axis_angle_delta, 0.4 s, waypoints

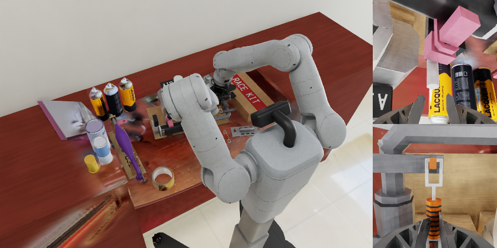R 471 -98 119, 10 -3 -99, 20 98 -1, 11. L 477 149 199, 72 20 -67, -29 96 -2, 24. Camera -363 525 1178, 57 -31 -76, -48 -88 0

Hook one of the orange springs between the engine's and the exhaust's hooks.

right position: 0.4 -0.2 -0.2; rotation: 0.26 0.96 -0.07 4.0; gripper: 0.0
left position: 0.0 0.0 0.0; gripper: 2.4
